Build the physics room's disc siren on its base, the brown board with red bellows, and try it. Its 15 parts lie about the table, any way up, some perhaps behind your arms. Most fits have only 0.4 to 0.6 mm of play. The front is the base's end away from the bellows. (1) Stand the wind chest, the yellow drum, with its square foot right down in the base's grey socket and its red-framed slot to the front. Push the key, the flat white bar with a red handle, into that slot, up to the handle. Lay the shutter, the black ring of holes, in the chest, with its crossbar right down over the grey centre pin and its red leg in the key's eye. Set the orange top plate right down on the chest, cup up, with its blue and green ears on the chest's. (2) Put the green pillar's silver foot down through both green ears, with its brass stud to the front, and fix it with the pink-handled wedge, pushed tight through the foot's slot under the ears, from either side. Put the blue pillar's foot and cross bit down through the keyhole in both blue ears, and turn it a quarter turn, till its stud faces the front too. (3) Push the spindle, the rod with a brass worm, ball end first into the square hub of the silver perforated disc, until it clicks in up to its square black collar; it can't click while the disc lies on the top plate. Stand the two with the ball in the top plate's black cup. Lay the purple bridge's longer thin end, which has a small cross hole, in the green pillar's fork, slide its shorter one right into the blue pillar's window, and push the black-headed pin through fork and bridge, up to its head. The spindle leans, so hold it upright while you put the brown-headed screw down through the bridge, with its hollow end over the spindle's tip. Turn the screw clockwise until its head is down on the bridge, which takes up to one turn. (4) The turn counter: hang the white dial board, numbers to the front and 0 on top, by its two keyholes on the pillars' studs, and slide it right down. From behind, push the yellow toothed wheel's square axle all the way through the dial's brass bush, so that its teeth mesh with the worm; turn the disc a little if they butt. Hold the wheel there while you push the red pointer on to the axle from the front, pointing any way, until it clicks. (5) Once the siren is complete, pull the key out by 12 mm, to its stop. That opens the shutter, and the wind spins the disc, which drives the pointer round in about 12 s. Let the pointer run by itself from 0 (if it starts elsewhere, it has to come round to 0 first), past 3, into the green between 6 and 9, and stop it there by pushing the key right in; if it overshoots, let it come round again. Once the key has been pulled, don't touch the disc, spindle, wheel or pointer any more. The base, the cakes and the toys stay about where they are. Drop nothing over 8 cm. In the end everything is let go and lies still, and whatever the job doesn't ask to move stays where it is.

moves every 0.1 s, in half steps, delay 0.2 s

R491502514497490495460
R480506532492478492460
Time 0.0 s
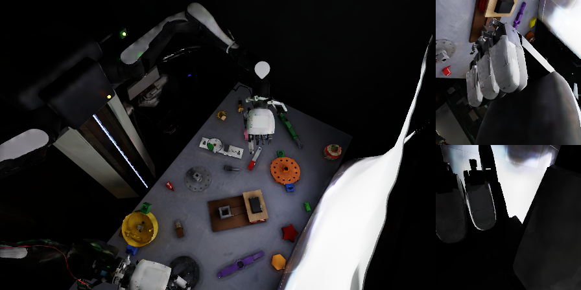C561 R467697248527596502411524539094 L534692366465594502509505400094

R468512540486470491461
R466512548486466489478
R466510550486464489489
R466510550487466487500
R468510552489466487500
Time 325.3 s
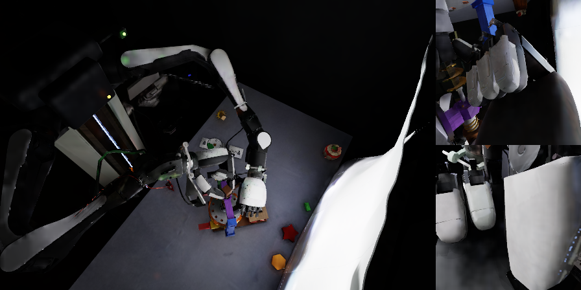C561 R509671306546571446424500435020 L510701306417551480522498403014

R500506498
R502512498
R500510498
R500506498
hold
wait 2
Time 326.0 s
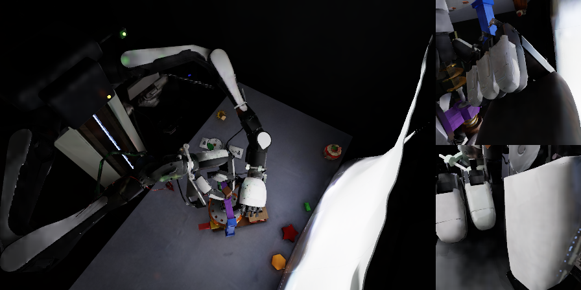C561 R509673306546571446424500435020 L510701306417551480522498402014

hold
R500498498
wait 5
R500500498
R502500498498500498490
R502502498
R500506500
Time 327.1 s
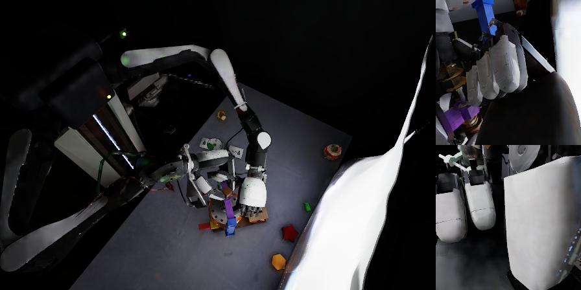C561 R509673305546571446424500435020 L510701306417551480522498402014

R500510500
R500508500
R500508502
R500508500
R500508500
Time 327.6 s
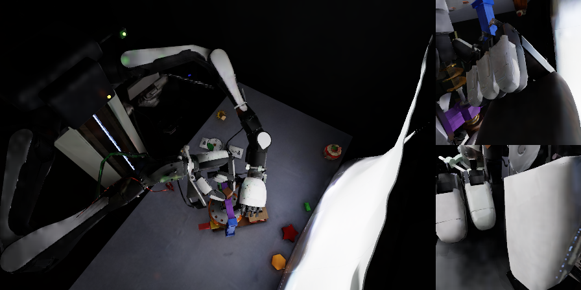C561 R509674305546570446424500435020 L510701306417551480522498402014

R498512502
R498510502
R498510502
R498510502
R498510502
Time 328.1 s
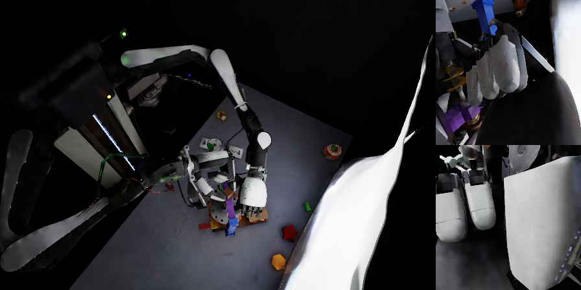C561 R510674305548569446424501435020 L510701306416551480523498403014

R498510500
R498510500
R498510500
R498508500
R496508501
R496508499
R496508501
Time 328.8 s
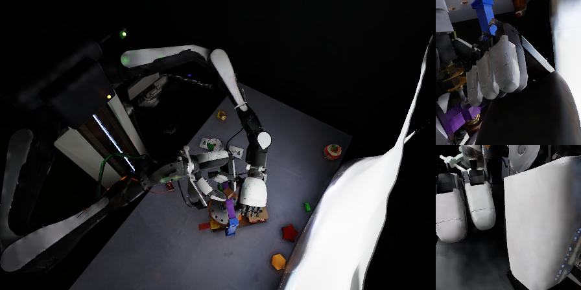C561 R510674305548569446425501434020 L510701306417551479523498403014

R498506500
R496506501
R496506501
R496506499
R498506500
R498506502
R498506502
R498506500
R498506500
R498506500 L500500500
R498506500 L500500500
R498506500 L502500500502500502490
R496506499
R496506501 L502500500501500504490
R498504502 L504500501
R502496500 L502500498503500507490
L502500498503498507490
L500500500502498502490
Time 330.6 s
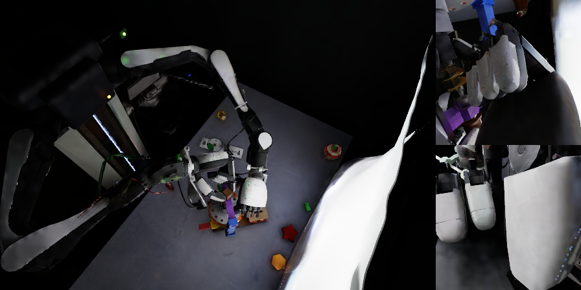C561 R510675305547570446424500435020 L510701306415549481522499402014

L502500500498498498490
hold
hold
hold
hold
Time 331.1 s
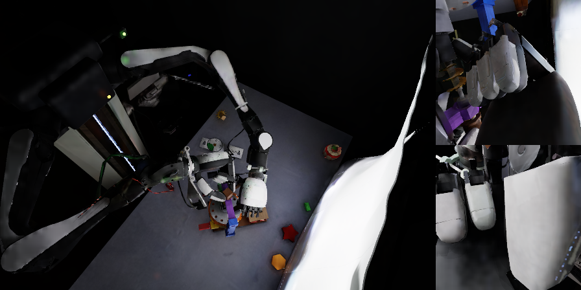C561 R510675305547570446424500435020 L510701306415550481522499402014

L502502500500500498525
L500500500500500500525
L500500500500500500519
L500500500500500500512
L500500500500500500508
L500500500500500500506
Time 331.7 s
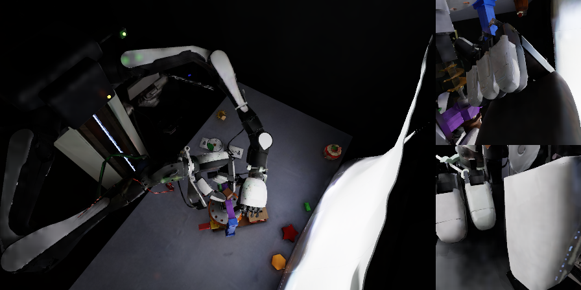C561 R510675305547570446424500435020 L510701306415550481522499402027

L500500500500500500505
L500500500500500500505
L500500500500500500505
L516490504
L531482507
L550480524501500496500
L563480539500500492500
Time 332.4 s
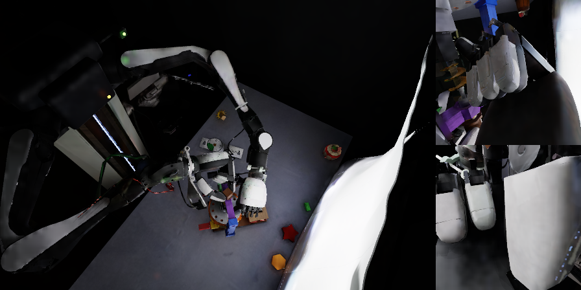C561 R510675305547570446424500435020 L510700307414548482520500402030

L553486539501500494500
L548492548502498492500
L544500559500500490500
L544502568502500490500
L547504574504500491500
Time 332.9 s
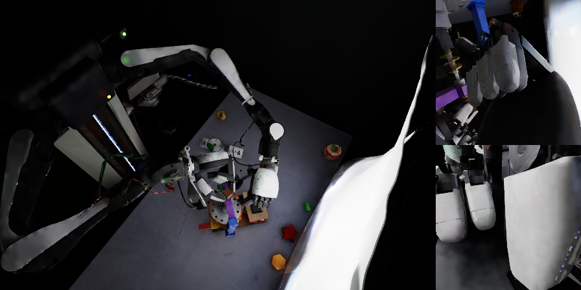C561 R510675305547570446424500435020 L521698317417554484518499402030

L550502575503500488500
L547502574503500488500
L545502570502498490500
L541502563502498492500
L535502553502498492500
